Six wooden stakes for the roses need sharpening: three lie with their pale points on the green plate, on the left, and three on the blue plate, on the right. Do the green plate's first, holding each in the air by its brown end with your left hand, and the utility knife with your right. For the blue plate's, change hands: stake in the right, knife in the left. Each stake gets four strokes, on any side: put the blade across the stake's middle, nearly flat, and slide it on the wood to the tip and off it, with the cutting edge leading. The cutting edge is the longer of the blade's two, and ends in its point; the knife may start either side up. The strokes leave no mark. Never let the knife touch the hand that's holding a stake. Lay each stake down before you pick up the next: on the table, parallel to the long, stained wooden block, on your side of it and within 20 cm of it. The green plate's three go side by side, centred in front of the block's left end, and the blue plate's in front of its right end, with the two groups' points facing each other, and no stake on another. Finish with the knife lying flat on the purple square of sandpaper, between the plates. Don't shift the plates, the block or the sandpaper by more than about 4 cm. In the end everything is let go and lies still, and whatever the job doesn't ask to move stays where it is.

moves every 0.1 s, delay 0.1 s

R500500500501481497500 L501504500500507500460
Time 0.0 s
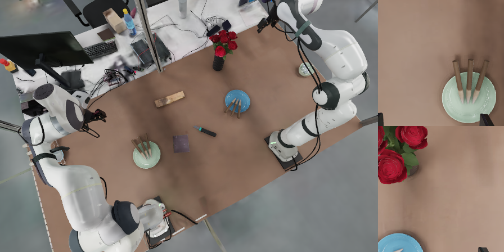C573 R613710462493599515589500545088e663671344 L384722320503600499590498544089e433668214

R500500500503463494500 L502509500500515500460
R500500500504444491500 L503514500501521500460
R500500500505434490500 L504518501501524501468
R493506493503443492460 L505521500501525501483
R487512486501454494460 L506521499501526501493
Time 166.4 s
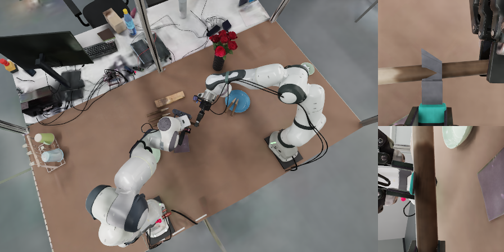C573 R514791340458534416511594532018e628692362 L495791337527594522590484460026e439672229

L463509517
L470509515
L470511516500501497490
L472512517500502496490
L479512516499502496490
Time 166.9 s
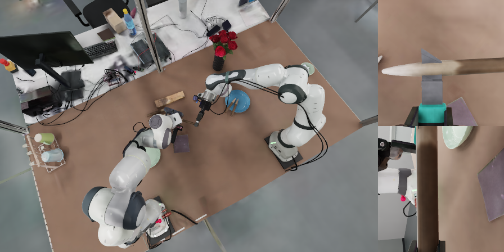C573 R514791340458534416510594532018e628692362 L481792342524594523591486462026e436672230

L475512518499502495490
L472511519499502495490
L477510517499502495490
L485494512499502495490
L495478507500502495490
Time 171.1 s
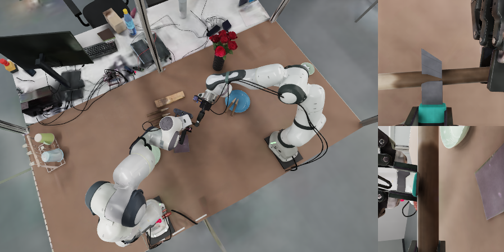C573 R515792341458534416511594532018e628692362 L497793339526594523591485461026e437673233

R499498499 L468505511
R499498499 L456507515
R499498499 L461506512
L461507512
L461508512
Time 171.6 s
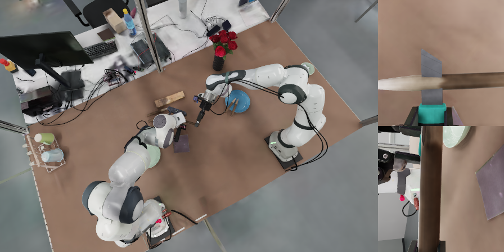C573 R514791340458534416511594532019e628692362 L486794344525594524592485463026e434674234

L466508510499503500490
L461507510499503500490
L458507510499503500490
L463506507498503501490
L471491498498503501490
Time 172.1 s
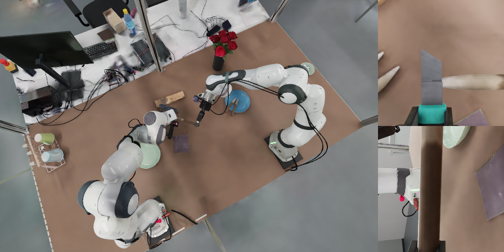C573 R514791340458534416511594533019e628692362 L474795349526593525592485463026e429675236

L480476489498503501490
R499502503 L489473488499503500490
R500505504 L507474483499503502490
R501506504 L521479476500502504490
R501506504 L534482472500502504490
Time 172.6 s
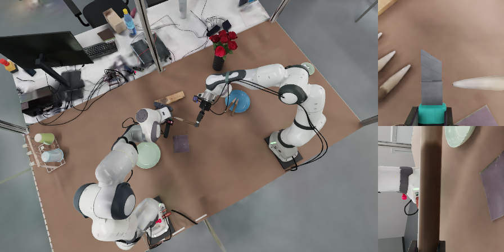C573 R514790340458534416509594533018e629692362 L471791350530593523590481462026e427675234

R501506503 L525487474500502505490
R500505502 L523493473500501506490
R500505500 L523498474499500506490
R500504499 L529500474499499506490
R500503499 L533502476500498505490
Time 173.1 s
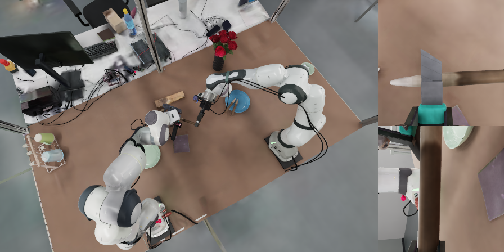C573 R514790340458534416510594532018e629692362 L484788344530593522589480459026e433673231

R499502500 L530502479501498506490
L523503482501499506490
L515502486501499506490
L508502490502499505490
L500504495502499504490
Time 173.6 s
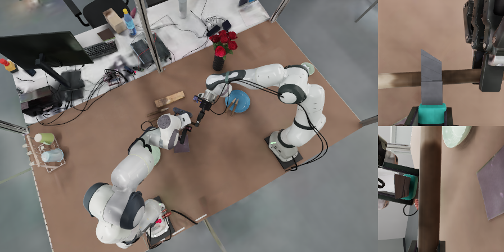C573 R514791340458533416510594532018e628692362 L498789339529593521589481460026e436673231

L495507497502499504490
L493509499501499503490
L494510499
L497509499
L498508499
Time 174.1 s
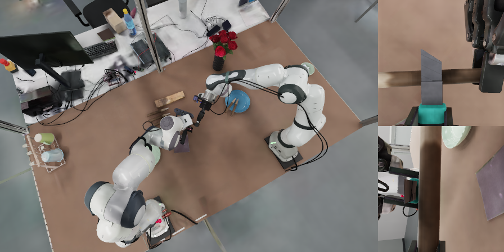C573 R514791341458534416511594532018e628692362 L498791339527594522590484460026e436673232

L499507499
L499506500
L499505500
R500500500 L500500500
R500500500500500500490 L500500500
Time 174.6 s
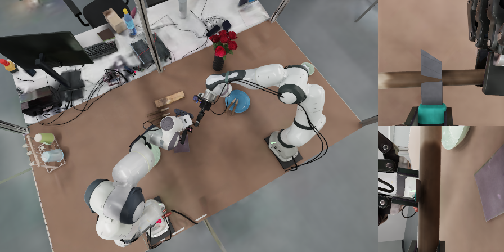C573 R514792341457534416512594533018e628692362 L498794340527594523590484460026e435674235

hold
hold
L499501500
L498503501
L488504505
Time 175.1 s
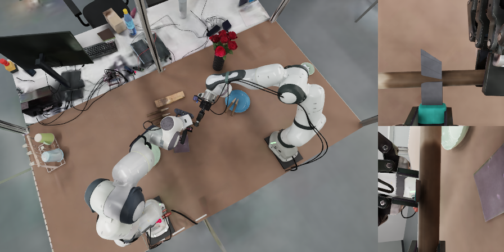C573 R514792341457535417512594533018e628692362 L498794340526594523590484460026e435674235

L477504508
R501498498 L464506512
R501498498 L455508515
R501498498 L462507512
R501498499 L462507512
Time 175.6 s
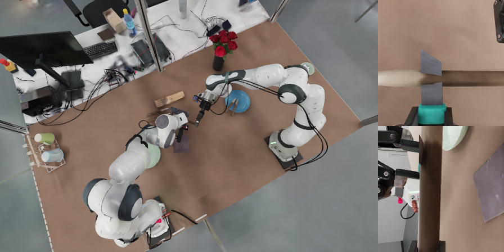C573 R514792341457535417512594533019e628692362 L489795344526594524591484462026e432675236

R501498499 L461508512
R501498499 L466508510
R501498499 L461507511
R501498499 L458506511499503500490
R501498499 L464505508499503500490
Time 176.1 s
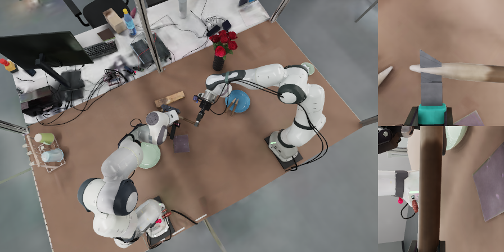C573 R514792341457535417513594532018e628692362 L477797349526593524591484463026e427677238

L470490499499503500490
L479475490499503500490
R500502503 L489473488499503500490
R501504503 L507474482500503502490
R501504503 L521480476500502504490
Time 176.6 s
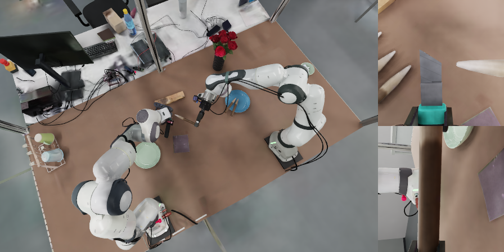C573 R514791340458533416510594532018e628692362 L468794351529593524591481462026e423677237

R501504503 L534483471500502504490
R501504503 L523488473499502505490
R501504503 L521494473499501506490
R501504502 L521498475499499507490
R501503500 L528500475500498506490
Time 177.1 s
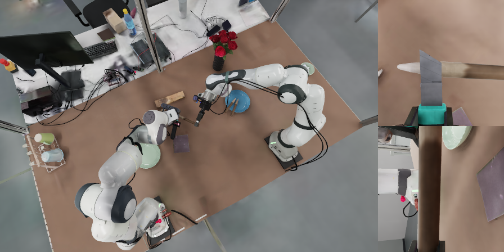C573 R514791341457534416511594532018e628692362 L481790346531592523589480459026e428674233

R501502499 L533501476500498505490
R501502498 L529502479501498506490
R501501498 L521502483502498506490
L513502487502498506490
L505502491502498506490
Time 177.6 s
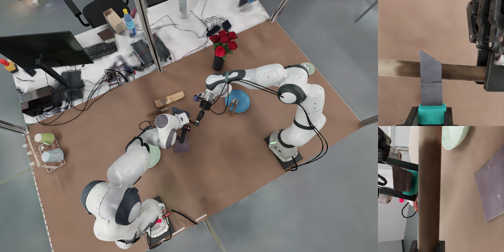C573 R514792341457534416511594533018e628692362 L497791340532593521589479459026e432674234

L497504495502499506490
L493506498502499505490
L491506499502499504490
L493507500502499503490
L495507499502499503490
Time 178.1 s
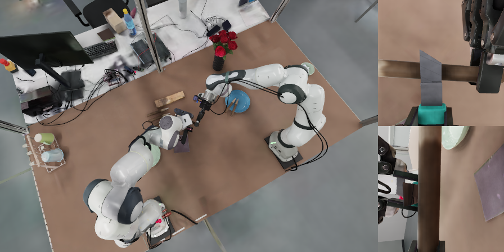C573 R514792341457534416511594533018e628692362 L499793339529593521590482460026e434674235

L497507499
L498507499
L498506499
L498505499
L498506499
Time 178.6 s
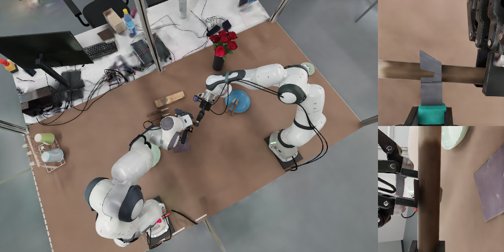C573 R514792341457535417512594533018e628692362 L498795340527594523590483460026e434675236

R500500500 L500500500
R500500500 L500500500
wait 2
L498500501
L496500501
L486501505
L476503509
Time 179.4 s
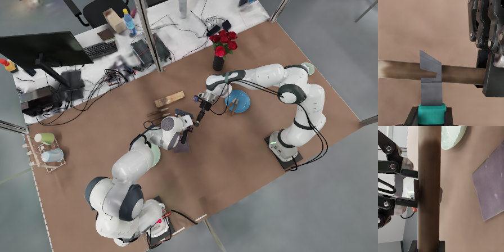C573 R514793341457535417512594533018e628692362 L498796340527594523590484460026e434675237

L463505514
L454506517
L462506513
L462507513
L462508513500503499490
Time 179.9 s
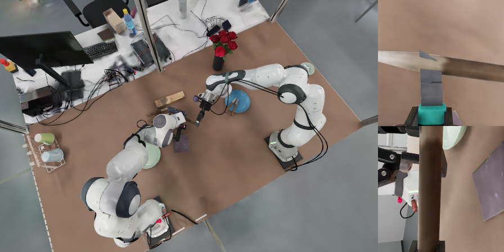C573 R514793341457535417512594533018e628692362 L486797345526594524591484463026e430676238

L467507511499503500490
L463506512499503500490
L460505514499503500490
R499502502 L467501512500504500490
R499503502 L467488506500503499490
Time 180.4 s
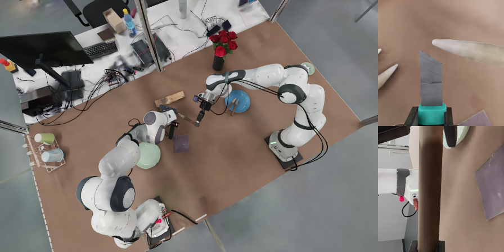C573 R514792341458534416511594532017e628692362 L473800350527593524591483463026e424678240

R499503502 L469476499499503498490
R499503502 L478475495499503498490
R510503500503500499490 L482466489499502498490
R520502499506498499490 L485460484
R524502498507497499490 L487462481499502500490
